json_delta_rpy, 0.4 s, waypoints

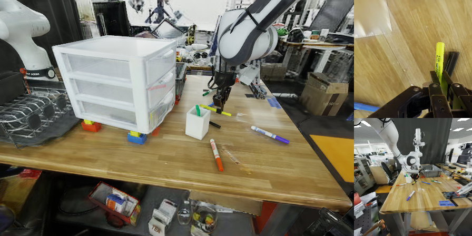R 637 86 64, -2 -1 -100, -47 88 0, 10. Camera 185 532 420, 73 -40 -55, -47 -88 2

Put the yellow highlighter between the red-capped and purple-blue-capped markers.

{"arm": {"position": {"x": -136.9, "y": 8.6, "z": 3.7}, "rotation": {"roll": 0.5, "pitch": -0.5, "yaw": -5.8}, "grip": 0.00}}
